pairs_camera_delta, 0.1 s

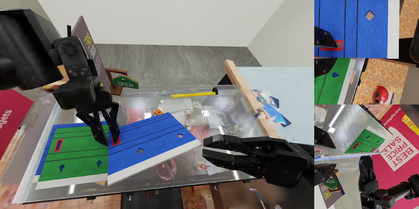R 130 113 288, -93 -6 37, -7 -94 -34, 29. L -145 108 347, 11 89 43, -93 25 -28, 18. Camera 656, 7 -50 -86

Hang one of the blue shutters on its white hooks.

R: position x=-10 y=+3 z=+4 rotation rx=+5.3 ry=+0.0 rz=-1.8 grip=-1 | L: position x=+0 y=+0 z=+0 grip=-13
